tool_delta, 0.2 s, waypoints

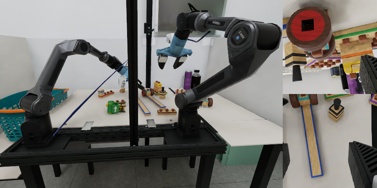R 141 82 722, -12 74 66, 99 0 17, 58. L 1 233 915, 69 67 27, -22 -16 96, 79. Camera 318, 0 31 95, 100 0 0

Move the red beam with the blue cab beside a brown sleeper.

R500500500500500500501 L502506479500504526501
